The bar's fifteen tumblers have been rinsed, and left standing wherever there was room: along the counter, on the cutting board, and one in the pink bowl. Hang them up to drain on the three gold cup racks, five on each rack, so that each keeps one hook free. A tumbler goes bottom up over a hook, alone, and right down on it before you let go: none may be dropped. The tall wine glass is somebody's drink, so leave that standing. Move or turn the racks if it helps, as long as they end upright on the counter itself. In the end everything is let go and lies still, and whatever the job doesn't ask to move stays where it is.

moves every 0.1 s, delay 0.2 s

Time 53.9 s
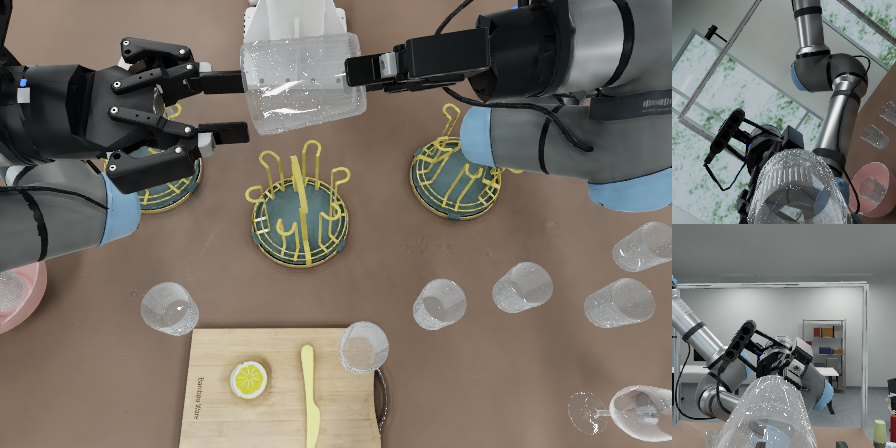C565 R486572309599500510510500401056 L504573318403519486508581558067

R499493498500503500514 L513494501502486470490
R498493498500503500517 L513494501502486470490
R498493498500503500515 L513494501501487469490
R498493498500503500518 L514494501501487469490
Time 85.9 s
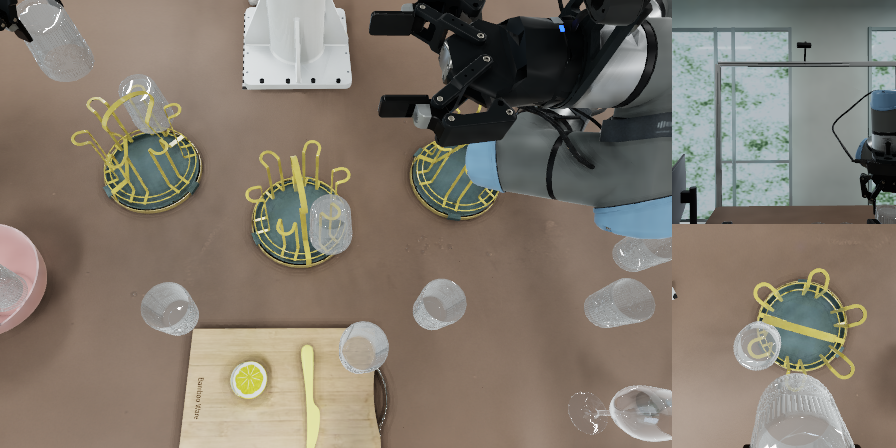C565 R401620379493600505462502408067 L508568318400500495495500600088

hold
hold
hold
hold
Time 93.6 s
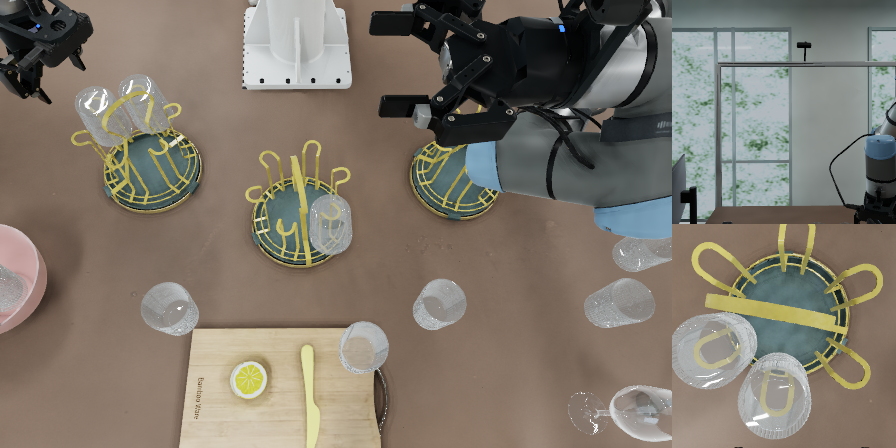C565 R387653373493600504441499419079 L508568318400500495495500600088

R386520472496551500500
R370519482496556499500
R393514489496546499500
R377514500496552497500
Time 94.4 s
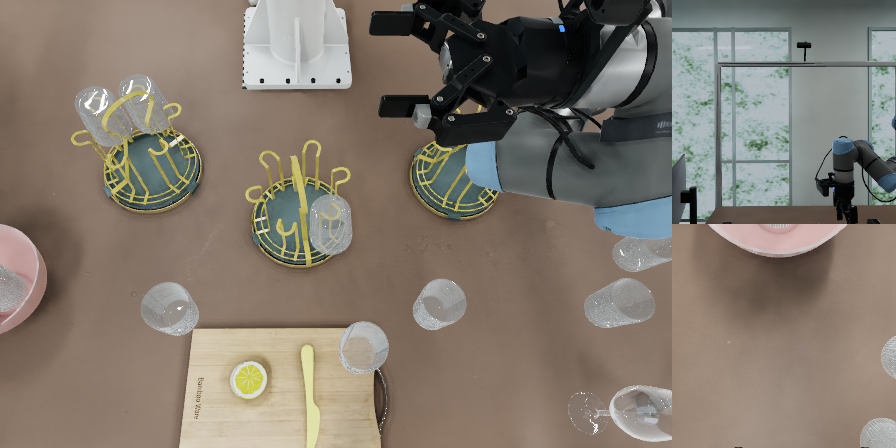C565 R334660365498600502401498488079 L508568318400500495495500600088

R396509549497548494500
R408508552497544494500
R430507545498534495500
R455505532498523496500
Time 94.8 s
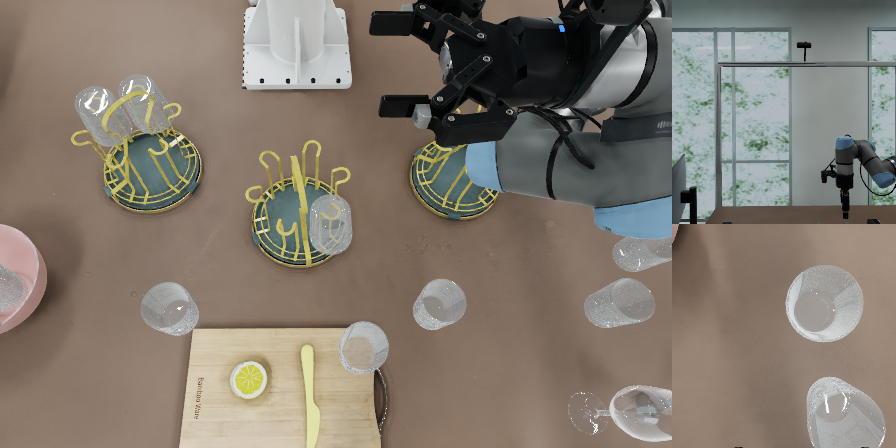C565 R309662373503600499404503527079 L508568318400500495495500600088

R474503520499513498500
R486502511500507499500
R493501506500503499500
R496501504
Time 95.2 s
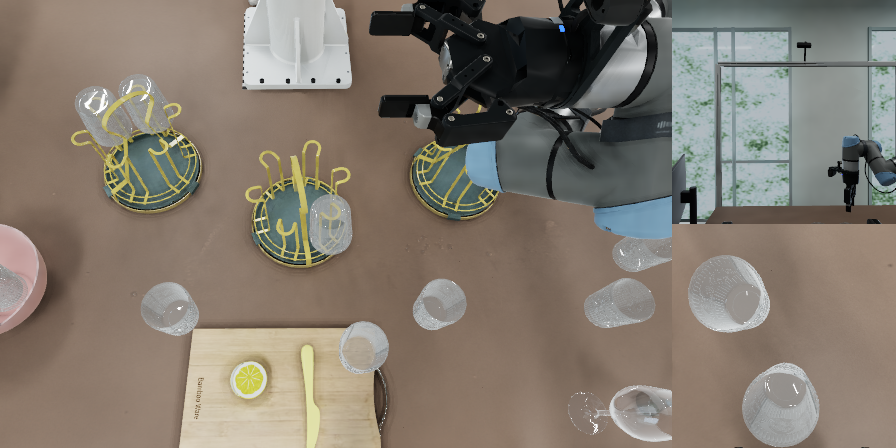C565 R299663380506600497410506544079 L508568318400500495495500600088

R498501503
R499501502
hold
hold
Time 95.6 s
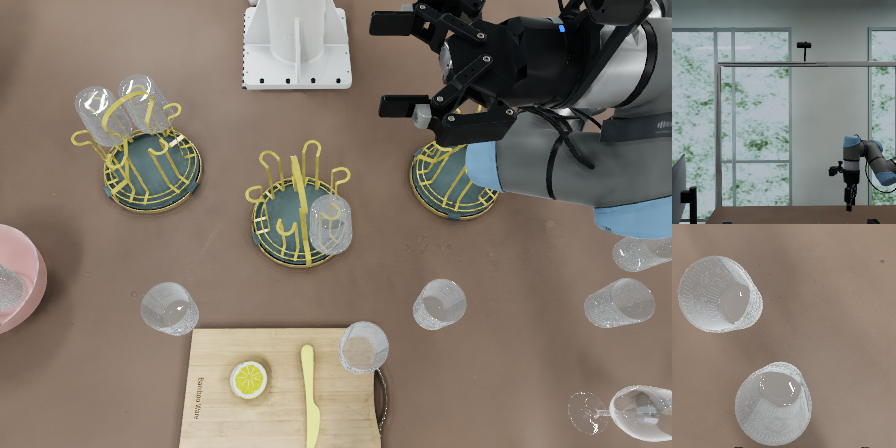C565 R298663381506600497411507545079 L508568318400500495495500600088

hold
hold
R499506499500500501466
R498512498500500501466
R497517497500500501466
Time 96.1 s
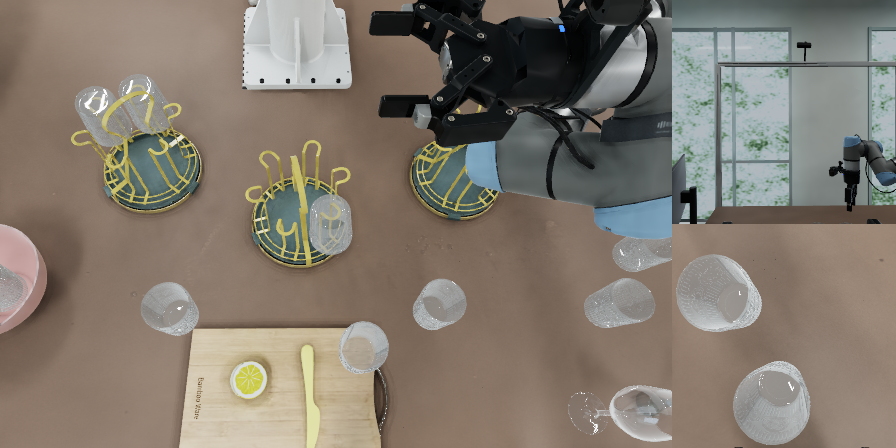C565 R298664381506600497411507545079 L508568318400500495495500600088

R497521496
R497522495500500500476
R497522495500500500483
R497523495500500500492
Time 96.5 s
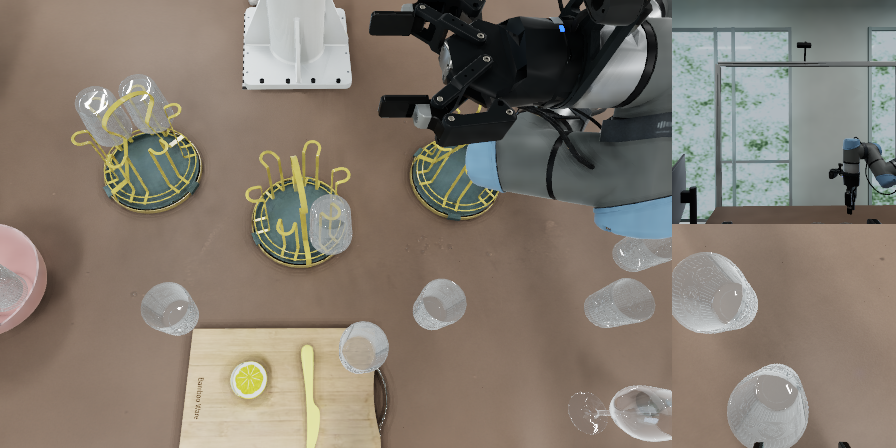C565 R297668381505600497411506545045 L508568318400500495495500600088

R497523495500500500492
R496524495500500500492
R496523495
R497523496
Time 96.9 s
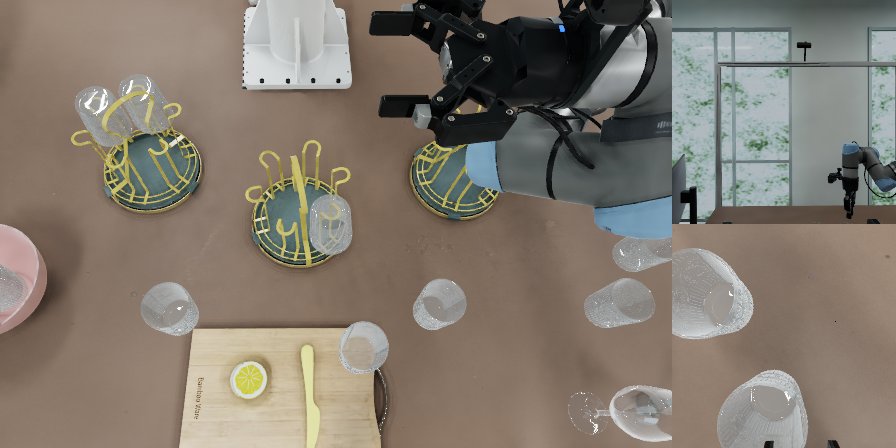C565 R296673380506600497411506545037 L508568318400500495495500600088

R499523497
R500522498
R500521499
R501520499
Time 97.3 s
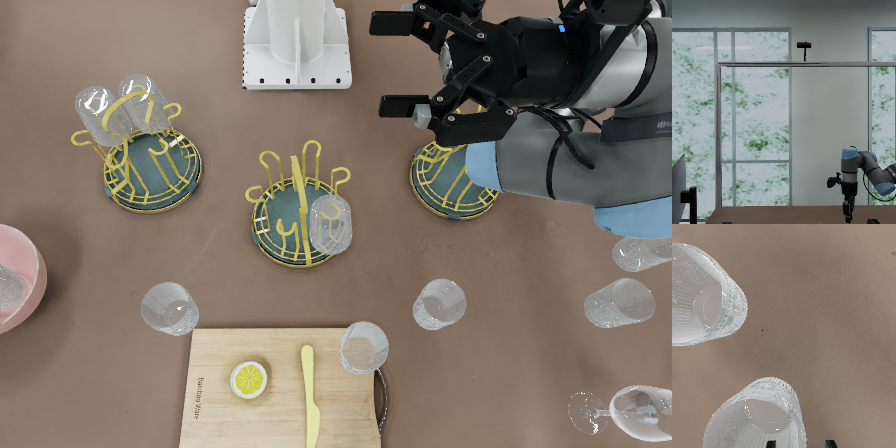C565 R295679379506600497411506545037 L508568318400500495495500600088

R501516499
R501514499
R501513499
R501509498
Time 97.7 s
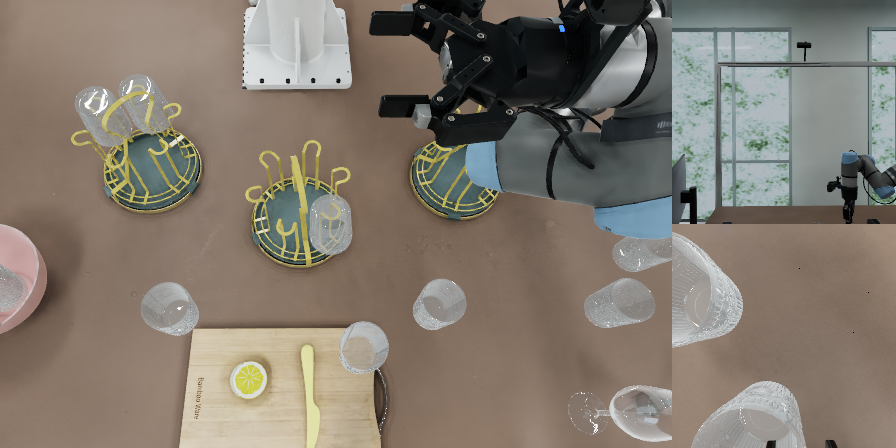C565 R295683379506600497411506545037 L508568318400500495495500600088

R501508498500500500463
R501507498500500500463
R500504499500500500463
R500502499
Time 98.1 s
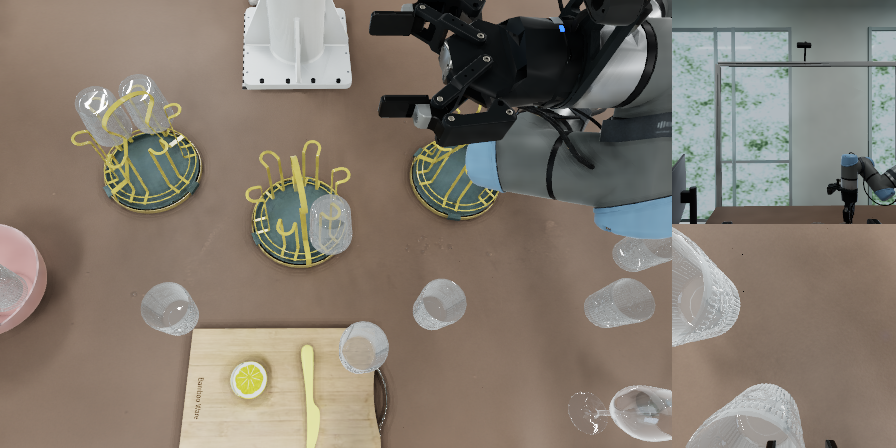C565 R295686379506600497411506545037 L508568318400500495495500600088

R500500499499500500474
R501499499499500500489
R500493499500500500492
R500487499500500500492
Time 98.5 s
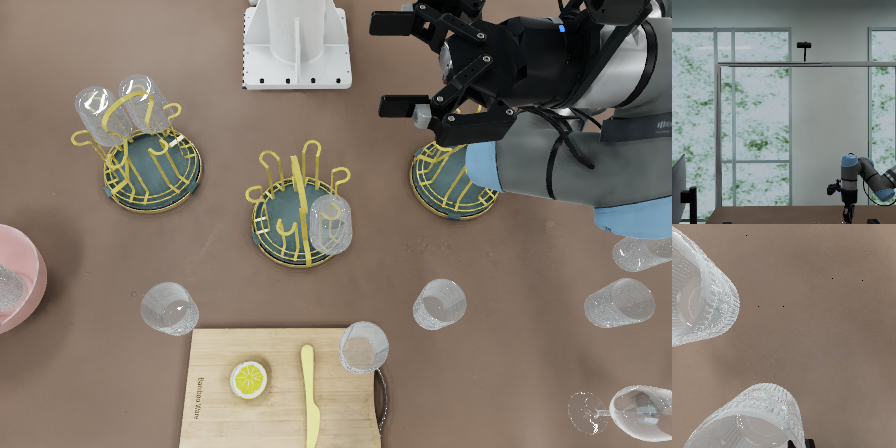C565 R295686379506600497411506545008 L508568318400500495495500600088

R500481499500500500492
R501479499
R501484500
R501489500
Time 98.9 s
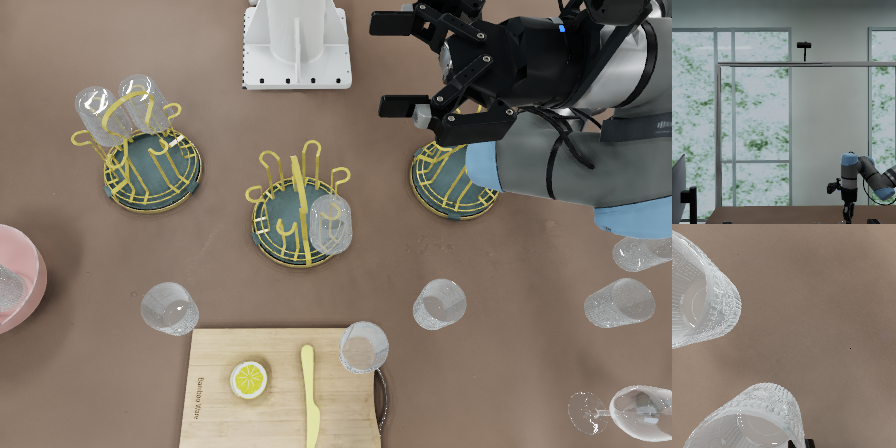C565 R295683379506600497411506546008 L508568318400500495495500600088

R500494500
R500496500
R500498499
hold
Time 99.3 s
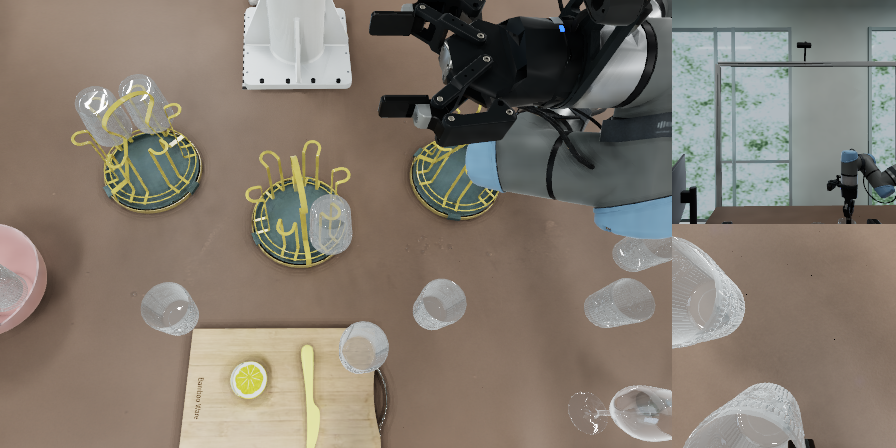C565 R295681379506600497411506546008 L508568318400500495495500600088

hold
hold
hold
R510496492498497498492
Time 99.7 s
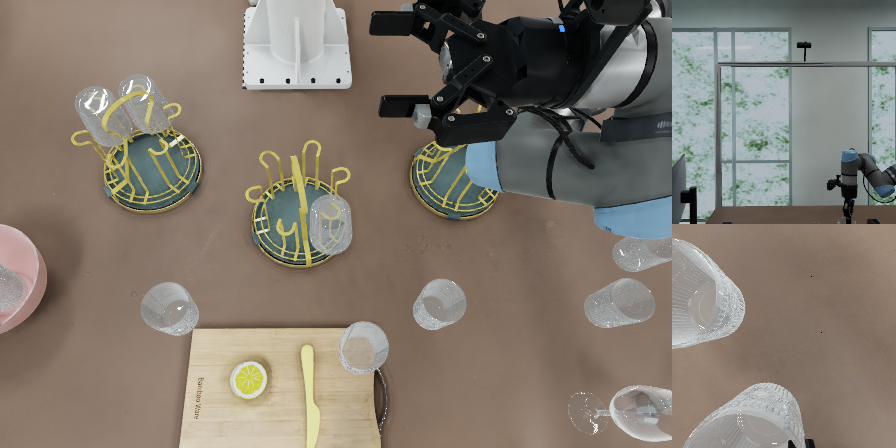C565 R296680378506600497411507545008 L508568318400500495495500600088

R534484471491490493492
R568465445482480487492
R604440423473468480492
R591446434476472483492
R610426431471465480492
R582442451478474486492
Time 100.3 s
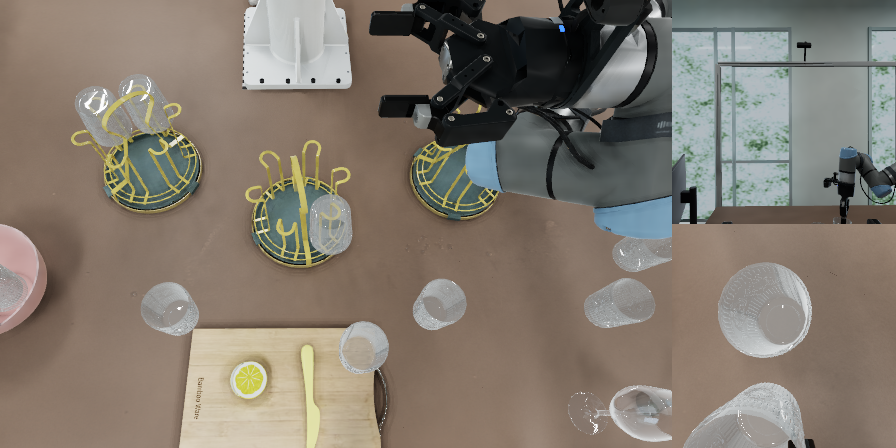C565 R315670363521596482406525523008 L508568318400500495495500600088

R597425452473468484492
R603414458469465483492
R583429469475472486492
R579428476475472487492
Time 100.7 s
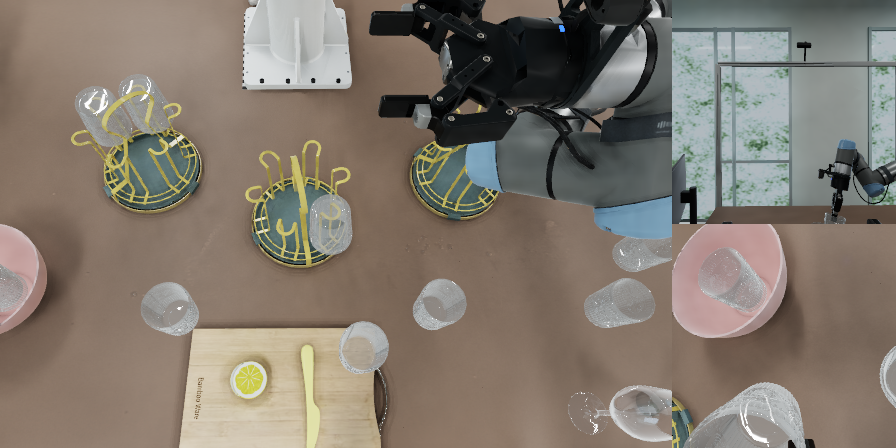C565 R335655353538588472408538497008 L508568318400500495495500600088

R561442485480478490492
R542459491486484493492
R527474495491490496492
R514486498495494498492
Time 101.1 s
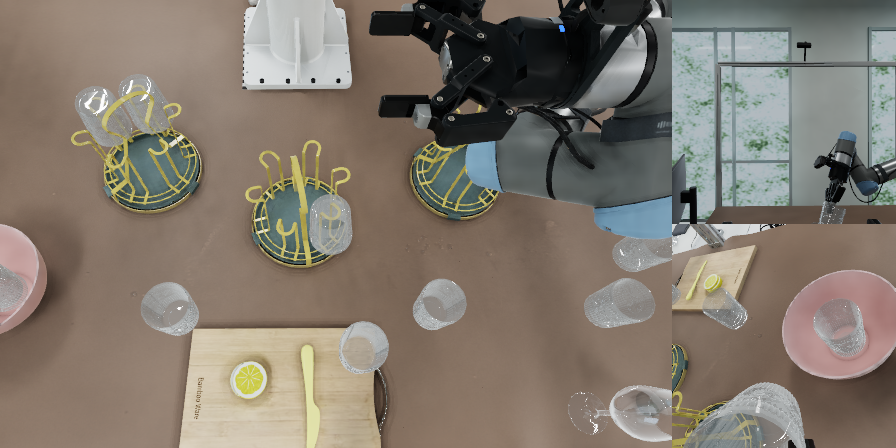C565 R353639347553577465416544469008 L508568318400500495495500600088

R507493499497497499492
R503497500
R502498500
hold
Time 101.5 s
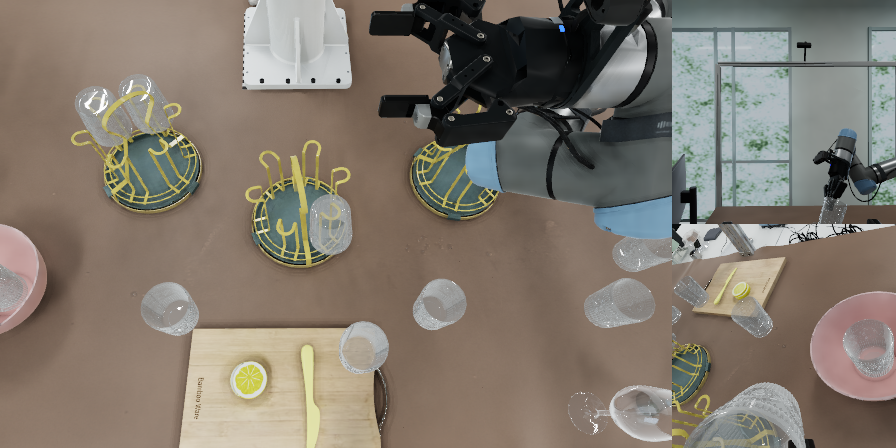C565 R356636347556575465418544463008 L508568318400500495495500600088

hold
hold
hold
hold
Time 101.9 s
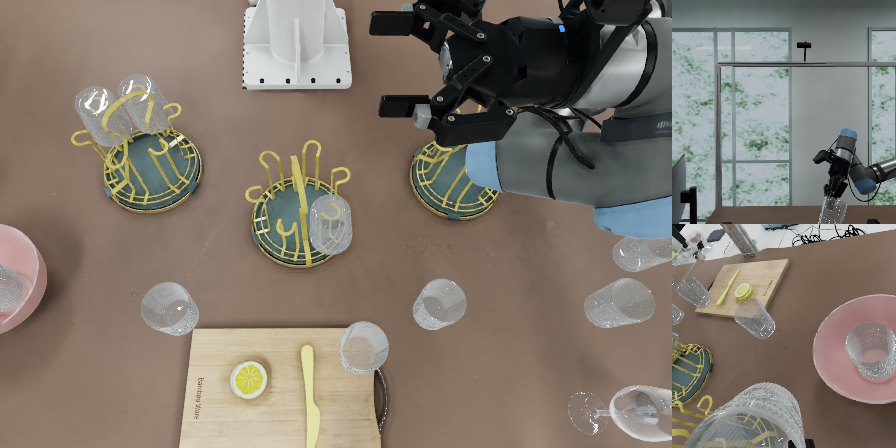C565 R357635347557574464419544462008 L508568318400500495495500600088

R502501498
R509500490498497499492
R520498477495494497492
R535495463491489495492
R552491449487485493492
R570486437483481491492
R588479428480477489492
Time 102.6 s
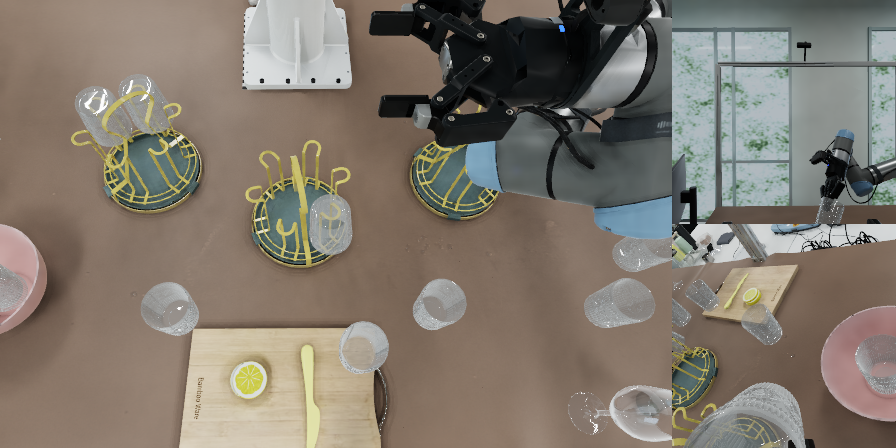C565 R363634340561571464422544455008 L508568318400500495495500600088

R605472424477474487492
R585476441482480490492
R597469442480478488492
R610460445479477486492
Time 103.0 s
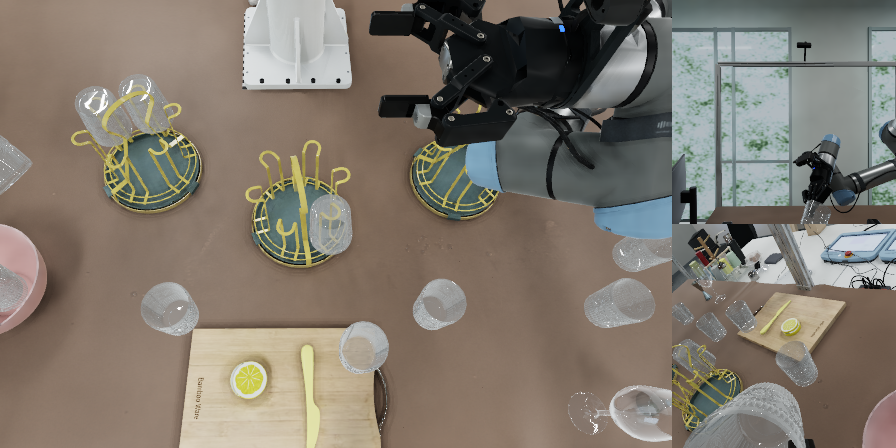C565 R384629323574558466437542434008 L508568318400500495495500600088

R590466458483481489492
R606456459480479486492
R619447463479477484492
R597456472483481487492
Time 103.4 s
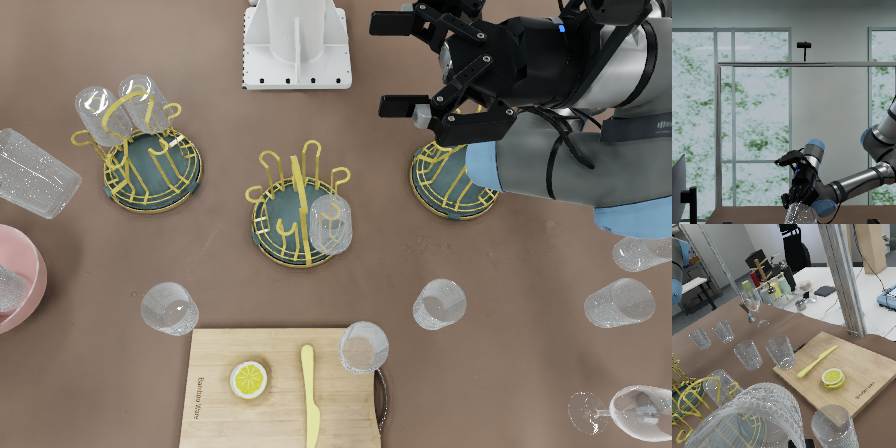C565 R411620311586544473456535417008 L508568318400500495495500600088

R610446476481479485492
R618438483481478483492
R594449488485482487492
R602441494484481485492
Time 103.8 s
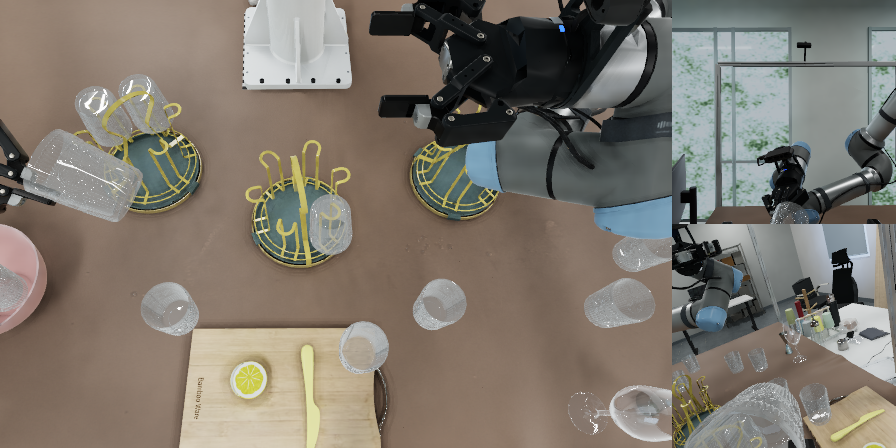C565 R434609305593530482473526407008 L508568318400500495495500600088

R604435501483480484492
R607429507483479483492
R584443508486484486492
R578444511487485487492
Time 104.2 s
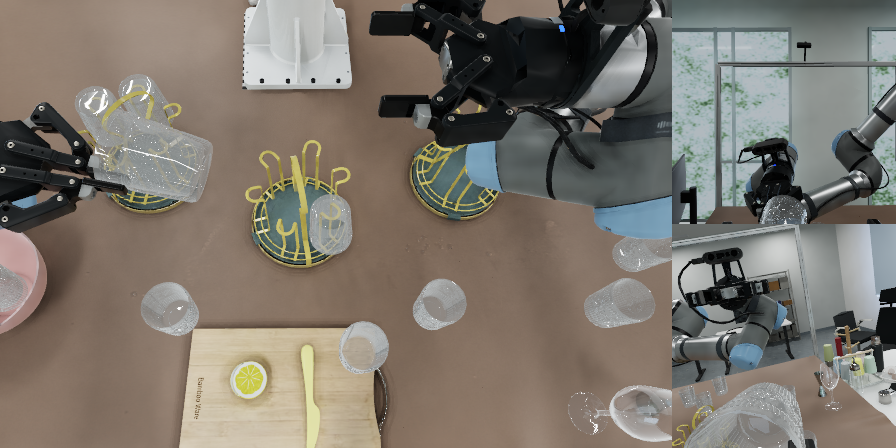C565 R462592304599514497495514401008 L508568318400500495495500600088

R569449513489487488492
R560454514490488489492
R548463512493490491492
R532475509495494494492
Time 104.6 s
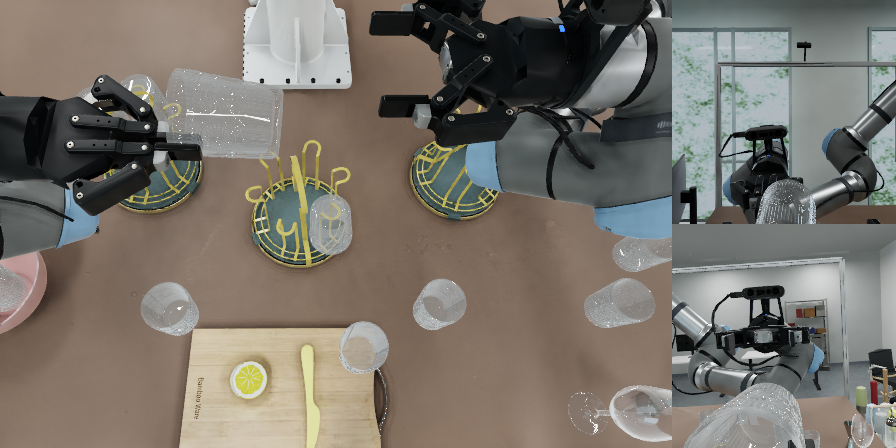C565 R478581307600505506506505400008 L508568318400500495495500600088

R519485505497496496492
R510493502
R505497501
R502499500
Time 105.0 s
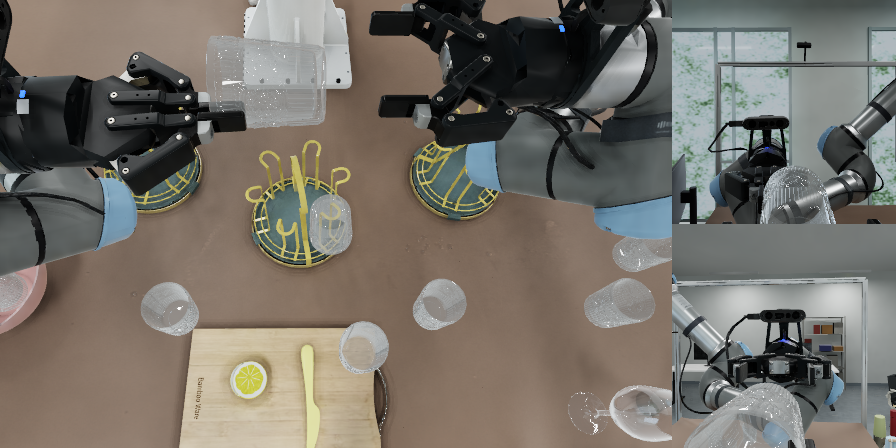C565 R485575309599500511511500401008 L508568318400500495495500600088

hold
hold
hold
hold
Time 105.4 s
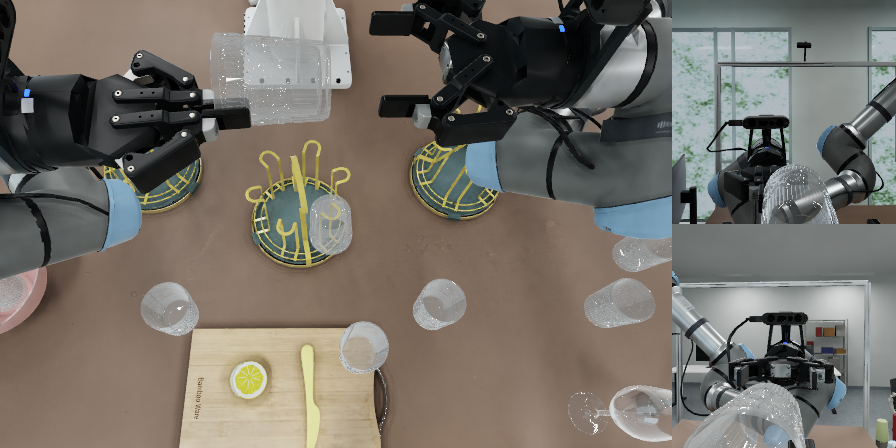C565 R485575309599500512512500401008 L508568318400500495495500600088

L496504500
L491508500
L487512500
L483514499
L481515499
L481516499
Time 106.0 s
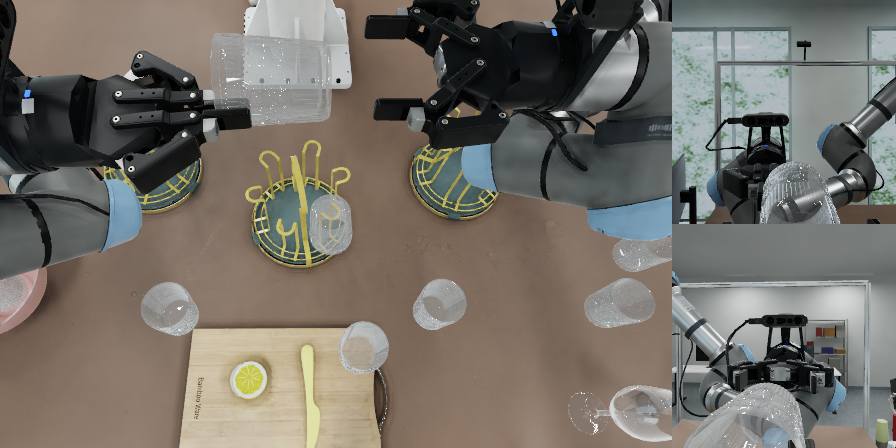C565 R486575309599500512512500401008 L506571318400500495495500600088

L484513500
L483509500
L482506499
L482503499
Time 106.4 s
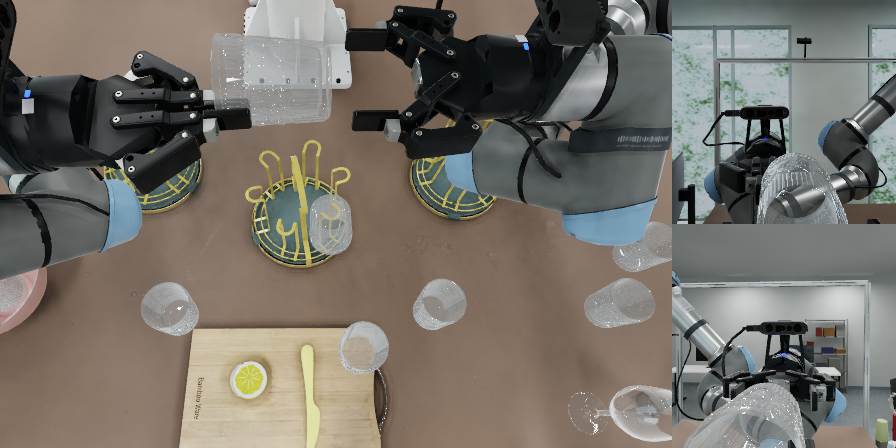C565 R486575309599500512512500401008 L502574318400500495495500600088

L483502499
L485501499500500500460
L487500500500500500460
L490500500500500500460
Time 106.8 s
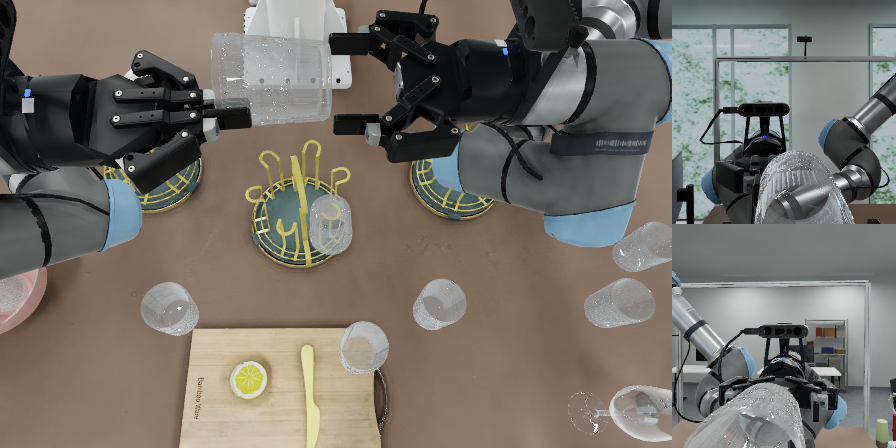C565 R486575309599500512512500401008 L498574318400500495495500600088

L492500500
L494500499500499500460
L496500500500499500460
R501499501500500500536 L496499500500499500460
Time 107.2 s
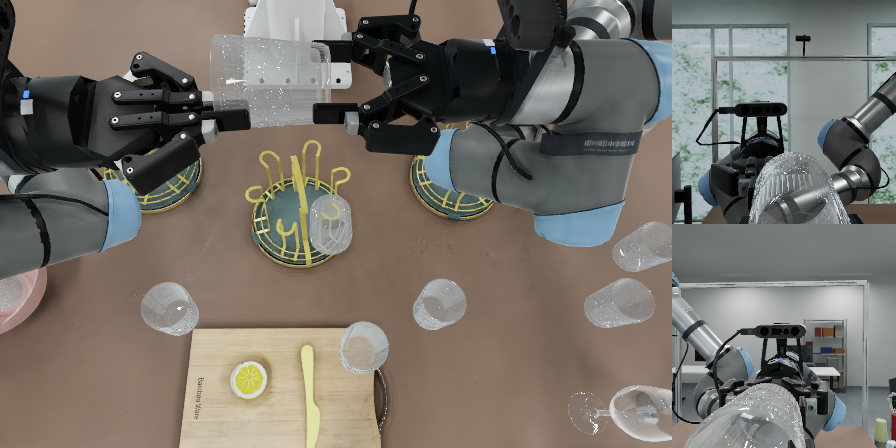C565 R485575308599500511511500401008 L497575318400500496496500600067

R502498501500500500536 L497498500500499500460
R502497502500500500536 L498498500
R502497502500500500536 L498497499
R502497501500500500528 L505497501
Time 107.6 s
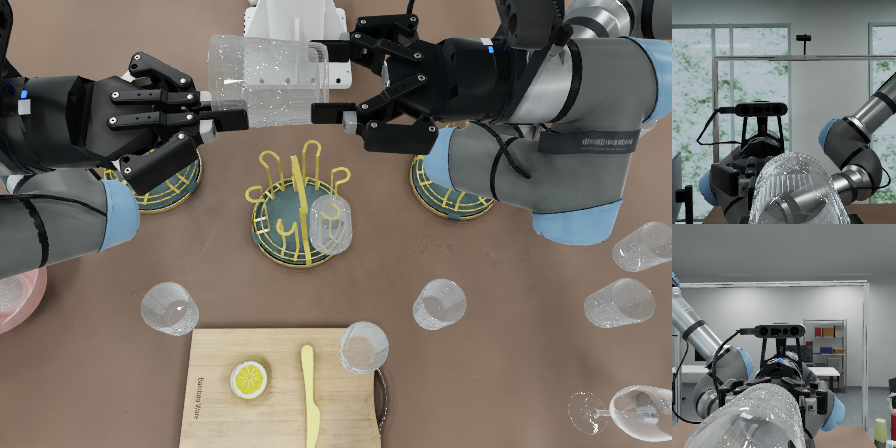C565 R485574309599500511511500401023 L496574318400501495495500600067

R501498500500500500513 L512497501
L517497501
L521498500
R500499500 L521498500
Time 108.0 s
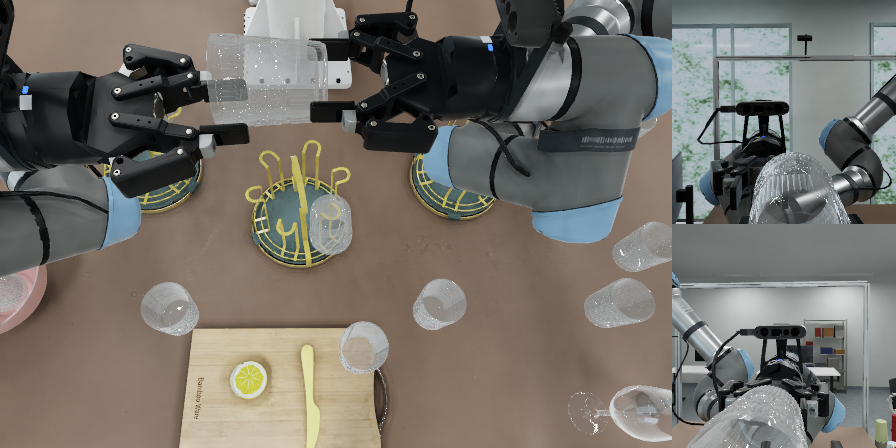C565 R485574309599500511511500401044 L497574318400500495495500600067

L520498500
R500497500507500501507 L517497500500497493490
R500495500513501501507 L515495500501493486490
R500493500519502502515 L513495499501490478490
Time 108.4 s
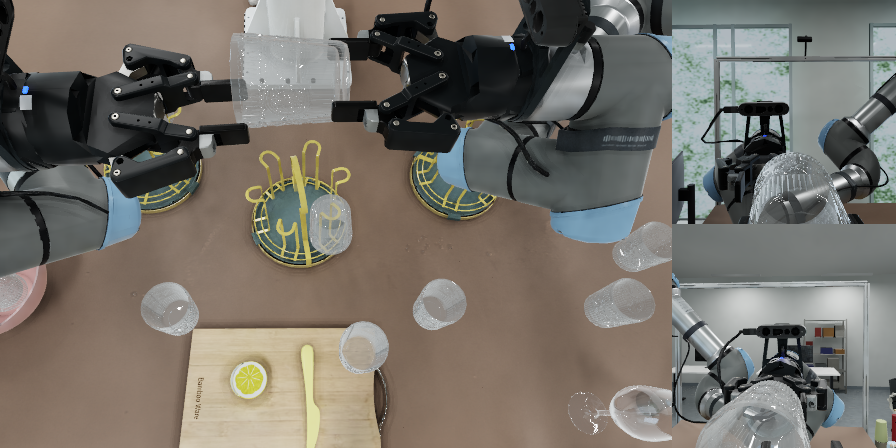C565 R486574309599500511511500401044 L502574319400501495495500600067

R500492499522502502515 L512494499501488474490
R499493499525503502518 L512494499501487471490
R499493499526503502515 L513493500501487470490
R499493499526503502517 L513493500501486470490
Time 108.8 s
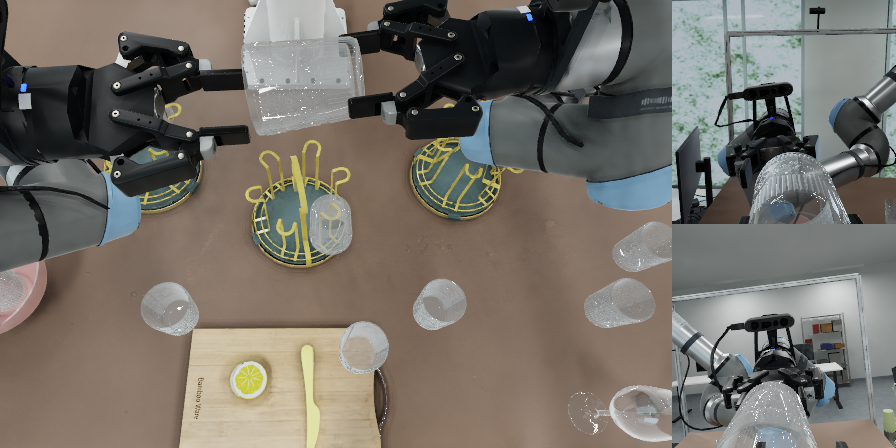C565 R486572309599500510510519402057 L504573318404522485485501599067

R498493499526503502514 L514493500502486470490
R498493499526503502517 L514493500502486470490
R498493498526502502515 L514494501502486469490
R498493498526502502518 L514494501501486469490
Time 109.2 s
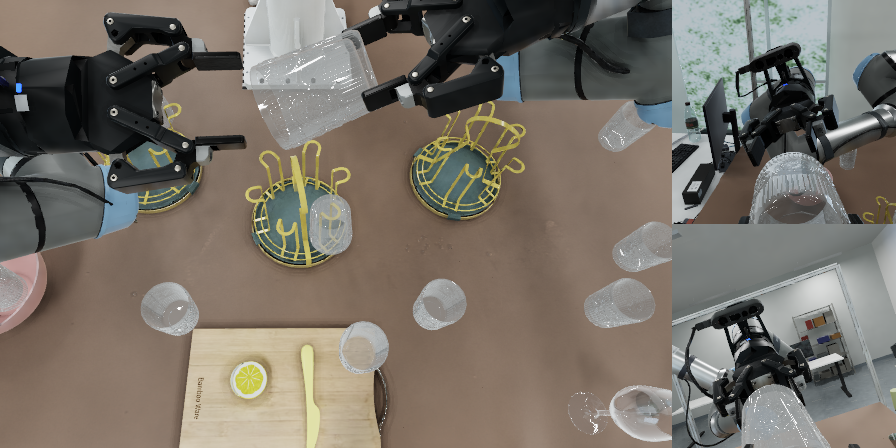C565 R486571309600500508507538408070 L507571318413543476475504597067

R499493498527502502515 L514494501501487469490
R499494499520502501510 L511494501501490477490
R499496499514502501507 L509495502501493484490
R499498499508501500500 L506497502500496491490
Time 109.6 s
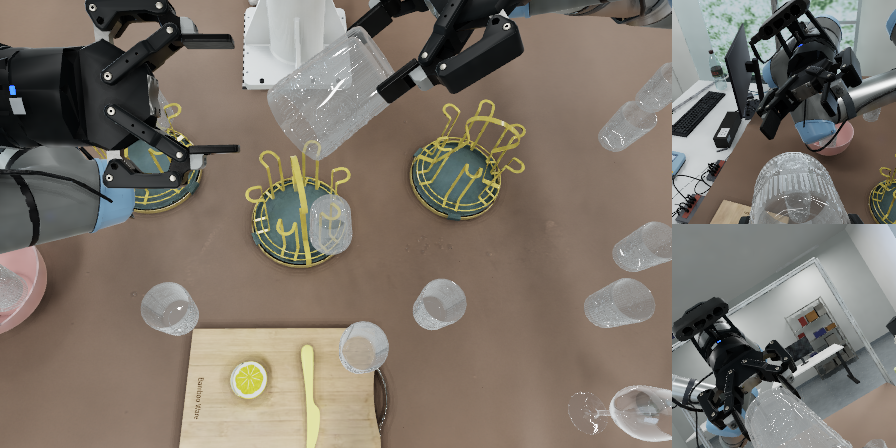C565 R486569309600500506505558419086 L510570318431565467466511593067

R498499499504501500500 L504497501500498495490
L502498500
L501498500
L500498500
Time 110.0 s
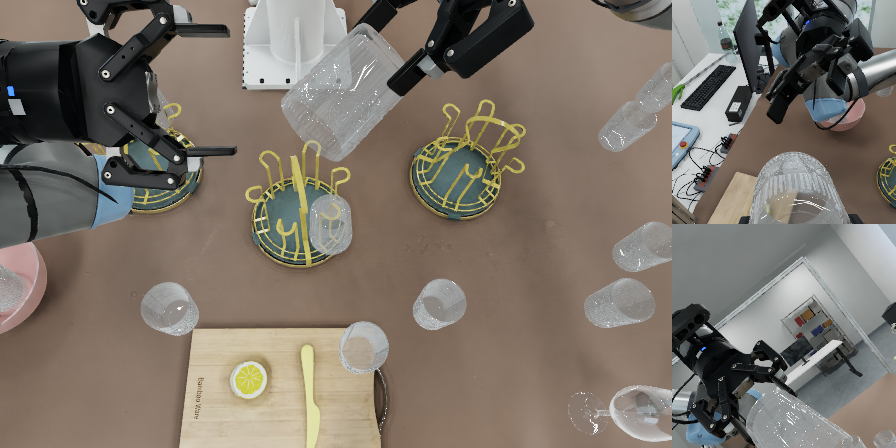C565 R486568309600500506504562422088 L511570318436569466464512593067

hold
hold
hold
hold
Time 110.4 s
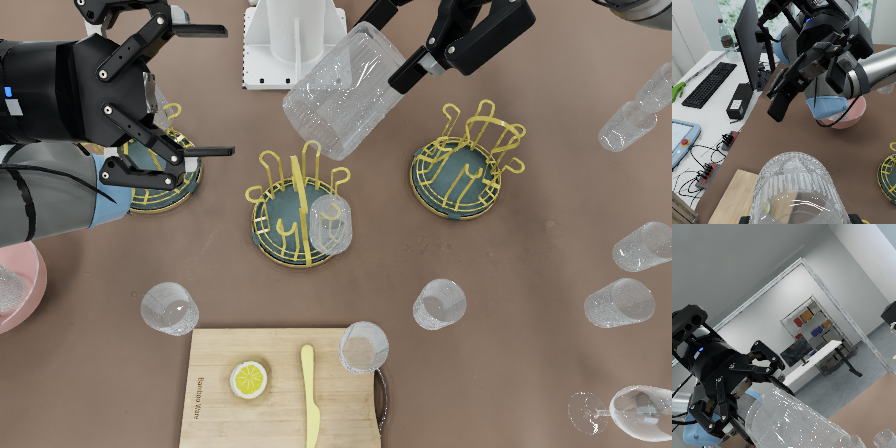C565 R485568309600500505504563422088 L511569318437569466464513592067

hold
L499503499
L497513498503498498490
L494527497506496495490
L490544499510493490490
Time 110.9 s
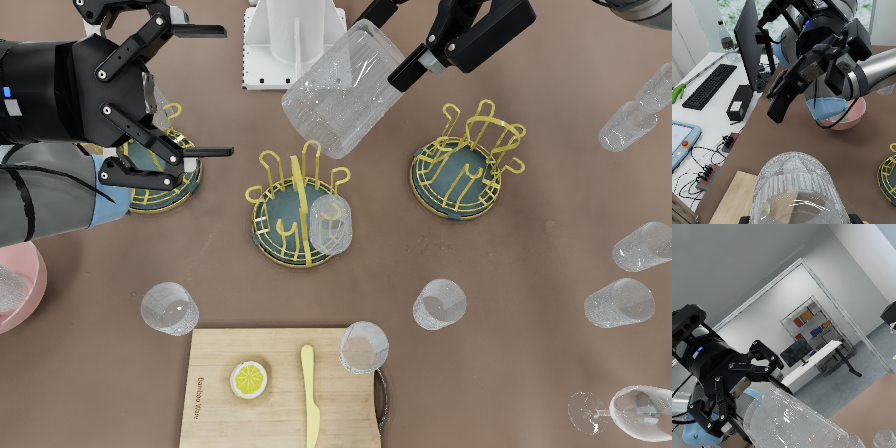C565 R485568309600500505504563422088 L511569318436569466464513592067

L487562502513491486490
L486577508516490481490
L488589516518490477490
L491598525520490473490
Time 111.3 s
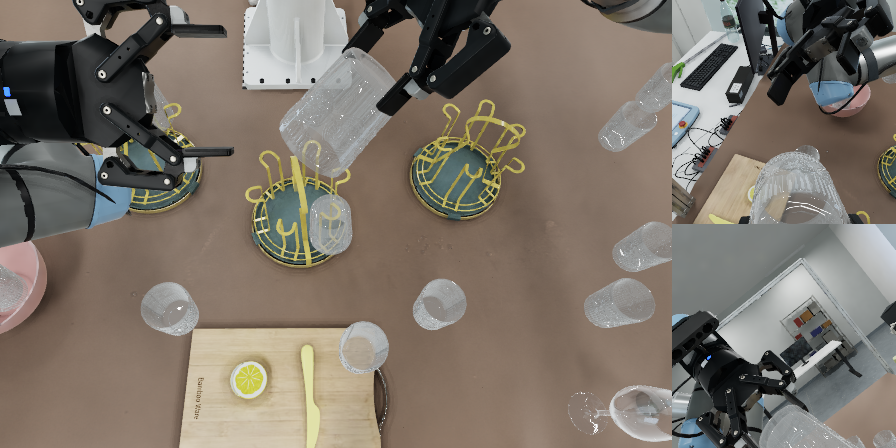C565 R485568309600500505504562422088 L508580318444577468459508591067

L497601536521491470490
L502600547521492467490
L508595556521494466490
L513586562520496466490
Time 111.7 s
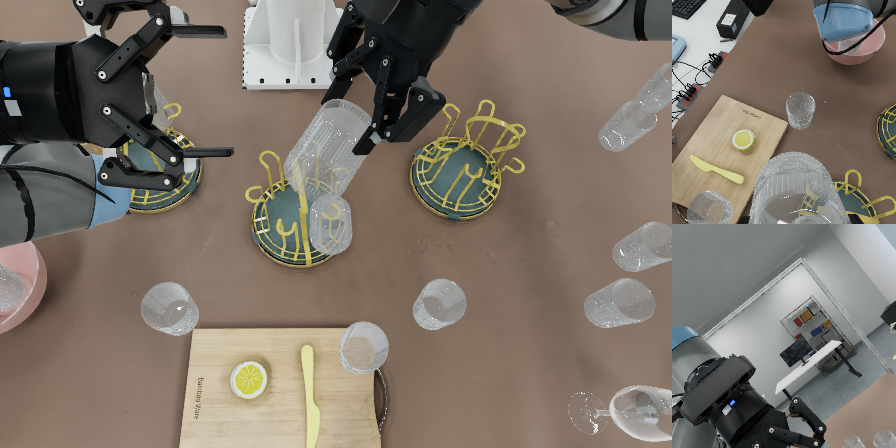C565 R485568309600500505504562422088 L507606325469593480452503588067

L517574564519498468490
L518560561517500471490
L517546554514501476490
L514532542511501482490
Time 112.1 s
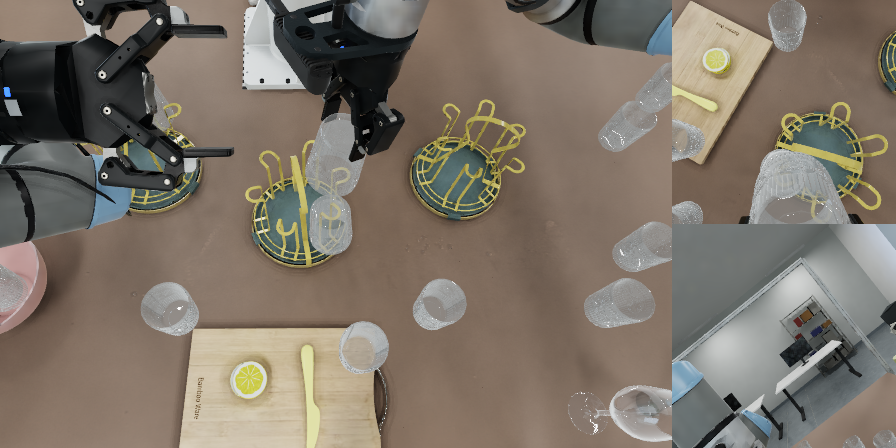C565 R485568309600500505504562422088 L510624339495600495450502587067

L509521528507501488490
L506512517504501493490
L503507510502501496490
L501504506
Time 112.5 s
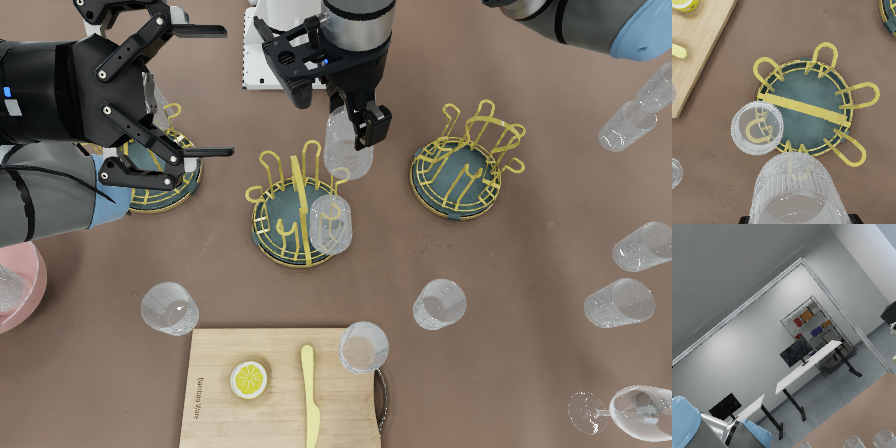C565 R485568309600500505504562422088 L512630346506600501451502587067

L500503504
L500502503
L500502503
L500501502
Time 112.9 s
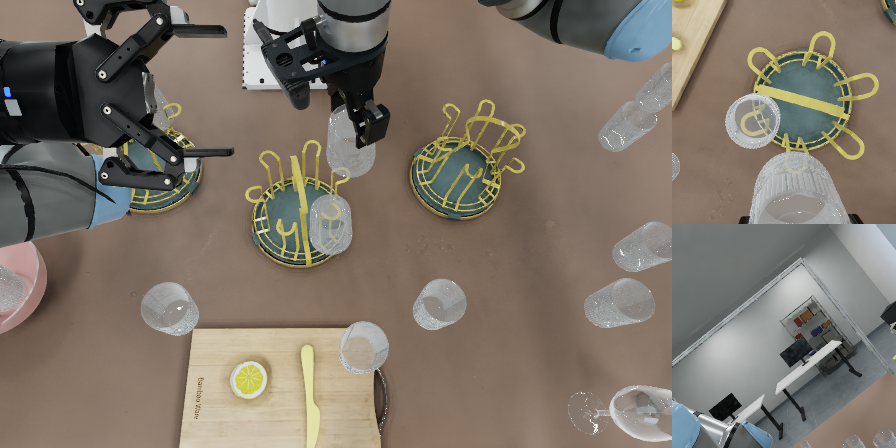C565 R485568309600500505504562422088 L513631347508600502452502588067

hold
hold
hold
hold
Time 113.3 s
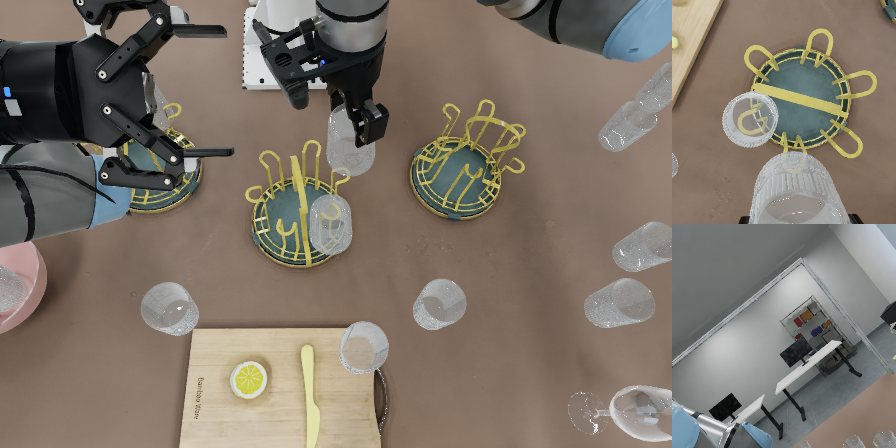C565 R485568309600500505504562422088 L513631348508600502452502588067

L500506499
L500512499
L499517498
L500522498
L500518498
L501520499
L501521499
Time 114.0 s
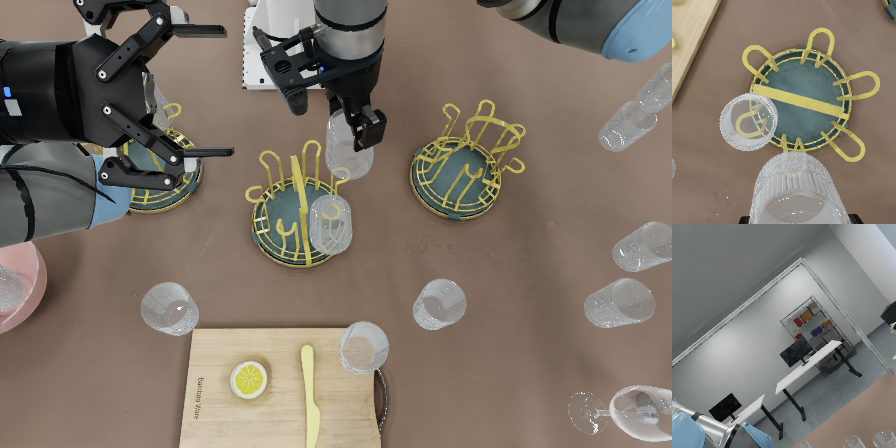C565 R485568309600500505504562422088 L512635347508600502452502588067

L501523499
L501524499
L501525500
L501525500
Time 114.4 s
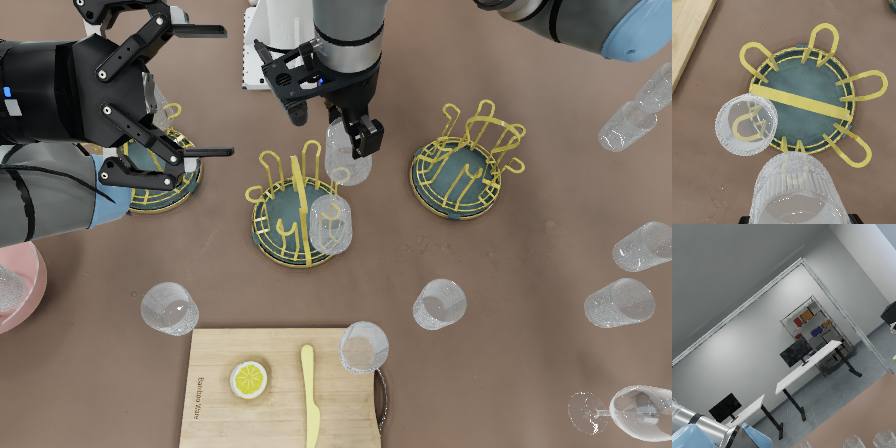C565 R485568309600500505504562422088 L512640347508600502452502588067

L501526500
L501526500
L501526500
L501526500
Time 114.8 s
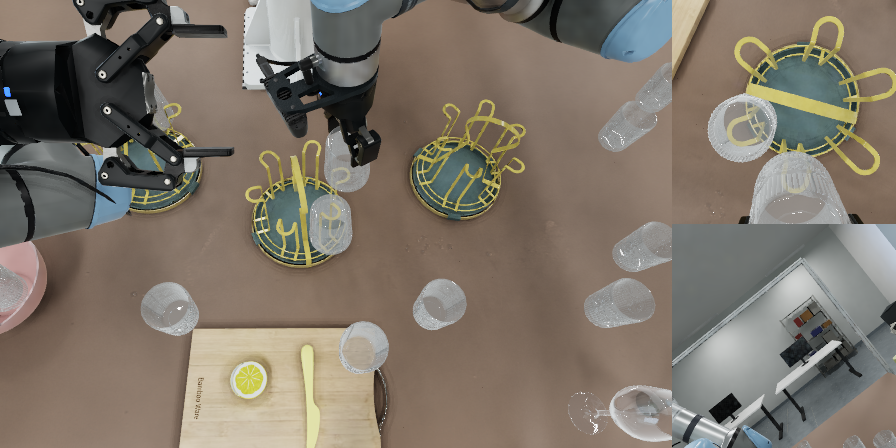C565 R485568309600500505504562422088 L512646347508600502452502588067

L501526500
L501526499
L501526499
L501526499
